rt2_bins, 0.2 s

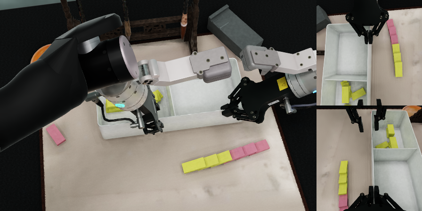R 490 -141 69, 0 76 -64, 100 0 0, 2. L 479 -3 107, 12 -29 -95, -99 -8 -10, 28. Camera 161 35 804, 44 -6 -90, -13 -99 0

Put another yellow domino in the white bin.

0 128 128 128 128 128 128 255 109 122 124 122 131 130 157
